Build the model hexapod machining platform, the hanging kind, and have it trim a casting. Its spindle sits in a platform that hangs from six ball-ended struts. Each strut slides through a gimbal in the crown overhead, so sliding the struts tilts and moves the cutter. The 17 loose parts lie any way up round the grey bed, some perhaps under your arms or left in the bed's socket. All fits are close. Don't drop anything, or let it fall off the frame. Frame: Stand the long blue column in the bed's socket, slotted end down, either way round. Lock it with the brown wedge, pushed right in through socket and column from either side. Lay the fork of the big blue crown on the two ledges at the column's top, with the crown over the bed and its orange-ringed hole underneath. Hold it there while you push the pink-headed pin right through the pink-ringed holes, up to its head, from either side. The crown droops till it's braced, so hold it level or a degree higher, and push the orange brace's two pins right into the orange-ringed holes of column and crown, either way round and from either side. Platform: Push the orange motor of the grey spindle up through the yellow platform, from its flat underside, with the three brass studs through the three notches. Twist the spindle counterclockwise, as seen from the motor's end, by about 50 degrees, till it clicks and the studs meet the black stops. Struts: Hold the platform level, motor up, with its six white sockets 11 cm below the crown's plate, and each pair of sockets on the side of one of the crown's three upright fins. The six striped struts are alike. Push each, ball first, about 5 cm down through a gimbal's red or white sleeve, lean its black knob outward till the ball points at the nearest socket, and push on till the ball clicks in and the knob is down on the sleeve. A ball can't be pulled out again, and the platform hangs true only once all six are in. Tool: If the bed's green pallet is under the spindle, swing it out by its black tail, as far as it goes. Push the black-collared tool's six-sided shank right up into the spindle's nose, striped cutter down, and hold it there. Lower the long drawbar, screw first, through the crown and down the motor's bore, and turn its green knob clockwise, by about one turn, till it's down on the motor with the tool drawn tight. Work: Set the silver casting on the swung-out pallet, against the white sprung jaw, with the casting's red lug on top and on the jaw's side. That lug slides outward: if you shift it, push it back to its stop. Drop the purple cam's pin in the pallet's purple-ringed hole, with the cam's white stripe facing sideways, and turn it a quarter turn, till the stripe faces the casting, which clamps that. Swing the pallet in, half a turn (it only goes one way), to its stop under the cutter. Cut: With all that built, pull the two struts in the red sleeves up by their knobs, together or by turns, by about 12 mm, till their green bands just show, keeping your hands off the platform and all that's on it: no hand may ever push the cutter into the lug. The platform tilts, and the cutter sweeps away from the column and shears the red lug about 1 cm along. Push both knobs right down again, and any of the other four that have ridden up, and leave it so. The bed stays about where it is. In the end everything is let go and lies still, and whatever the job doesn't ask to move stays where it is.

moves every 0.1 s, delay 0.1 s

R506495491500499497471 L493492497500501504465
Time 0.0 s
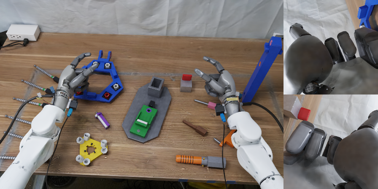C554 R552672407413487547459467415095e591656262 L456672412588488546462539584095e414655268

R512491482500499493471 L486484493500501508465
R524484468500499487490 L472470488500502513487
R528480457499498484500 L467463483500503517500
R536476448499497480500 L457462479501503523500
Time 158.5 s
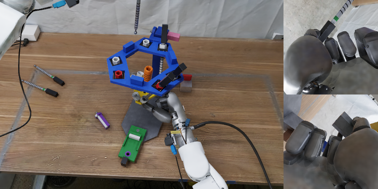C554 R502675376407507537463499407031e573665243 L500584397592533479522499598014e404620303

L508508501499500496490
L502509501
L499505502
L498503502
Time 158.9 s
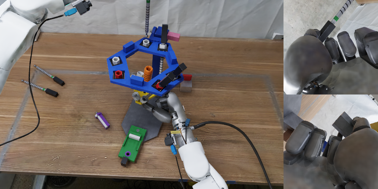C554 R502675376407507537463499407031e573665243 L504587397594528479522499597014e406624303

L499501501
hold
hold
hold
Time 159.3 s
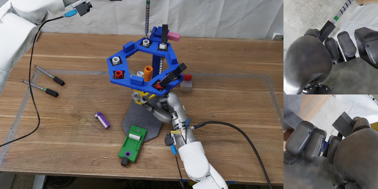C554 R502675376407507537463499407031e573665243 L503587397594528479522500598014e407625303

hold
L498502501500500499490
L497504502499501499490
L497505503498502499490
L498504503
L499502502
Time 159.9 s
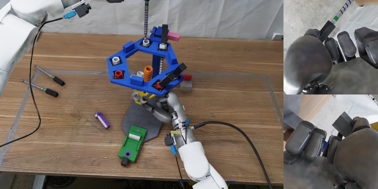C554 R502675376407507537463499407031e573665243 L502589398594527477523501597014e407625303

hold
L501503500
L501506499
L501508500
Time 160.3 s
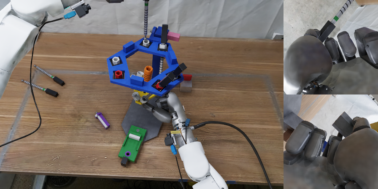C554 R502675376407507537463499407031e573665243 L502589398594527477524500597014e407625303

L500509500
L500508501
L500508501
L500508501
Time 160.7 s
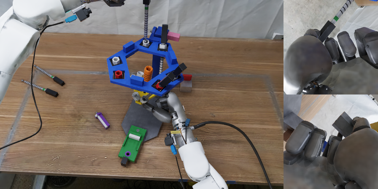C554 R502675376407507537463499407031e573665243 L502592398594527477524500597014e407626302

L500507500
L500506500
L500505500
L500504500
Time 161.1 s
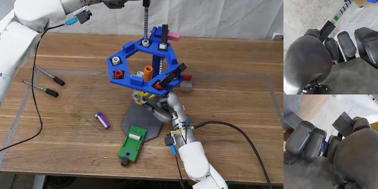C554 R502675376407507537463499407031e573665243 L502593398594526477524500597014e407627302

L500503500
L501503500
L501502500
L500502500
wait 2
R500500500499499499490 L500509500
R501500500499499498490 L500516500
R502499501500499498490 L501522502498500500490
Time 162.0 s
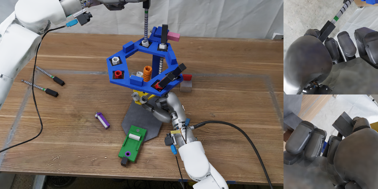C554 R502675376407508536464498407031e574665243 L502597398594527477524500597014e408628301

R501499500500499498490 L501522503
R500499500500498497490 L503518507494500502490
R501499501500498497490 L505518511490500504490
R502498501500498497490 L505514511489500505490
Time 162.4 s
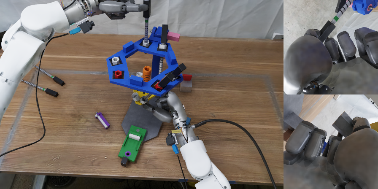C554 R503675376407510534465499406031e575664243 L503604400593527475524507597014e408629301

R501497501500498497490 L505511510489501505490
R501497501500498497490 L505512510489501505490
R501496501 L505513509489500505490
R501496502500499498490 L505513508488500505490
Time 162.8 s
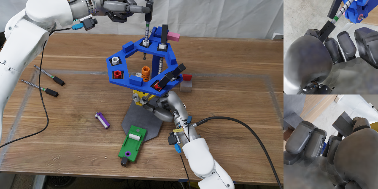C554 R503675375406514532468499405031e577664243 L505609404591529471523523595014e410624306

R501496502500498497490 L505513507488500505490
R501496502 L504513505489500504490
R502496502 L503514503490501504490
R500497501 L501511501494501503490
